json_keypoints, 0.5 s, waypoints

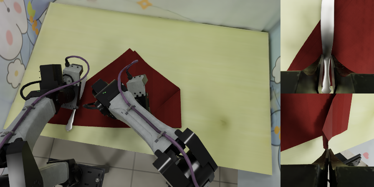R 235 -16 86, 31 -50 -81, 10 -83 55, 0. L 263 284 18, 41 -2 -91, -3 -100 1, 15. Camera 88 -3 802, 30 6 -95, 18 -98 0
{"right": {"points": [198.2, 43.9, 182.7, 234.1, -7.7, 80.0, 236.2, -24.6, 91.3]}, "left": {"points": [214.5, 286.9, 127.3, 262.9, 266.8, 18.0, 263.9, 301.5, 17.6]}}

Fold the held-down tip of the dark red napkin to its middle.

{"right": {"points": [201.3, 45.4, 183.6, 240.0, -9.9, 83.9, 241.4, -26.2, 95.4]}, "left": {"points": [214.4, 287.0, 127.4, 263.1, 274.4, 18.0, 263.6, 294.4, 17.7]}}
